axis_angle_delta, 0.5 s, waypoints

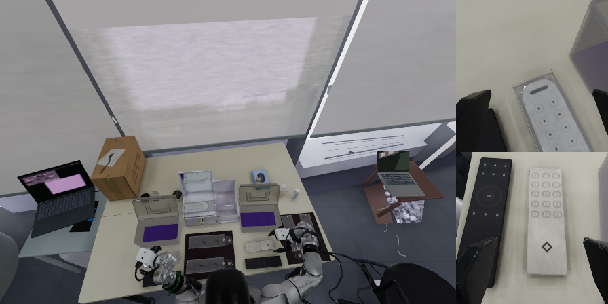R 241 -218 64, -6 74 -67, 100 9 0, 68. L 207 354 78, 27 72 -64, 94 -34 1, 80. Camera -46 6 1071, 65 -4 -76, -7 -100 0

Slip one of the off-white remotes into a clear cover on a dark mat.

right position: 0.0 -0.2 -0.1; rotation: 0.23 0.20 -0.95 0.7; gripper: 6.7
left position: 1.5 0.0 -0.6; rotation: -0.37 0.15 0.92 5.1
